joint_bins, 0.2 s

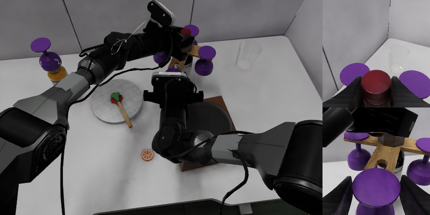R joints 54 115 -60 80 -60 -43, 408 -73 182, 96 -13 -24, -13 -99 1, 49. L joints -33 133 -114 -77 26 88, 515 -117 223, 48 -81 -35, -86 -51 0, 30. Camera 17 1 694, 51 -5 -86, -10 -99 0

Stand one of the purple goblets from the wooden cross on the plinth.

128 128 128 128 128 128 102 128 128 128 128 128 128 146
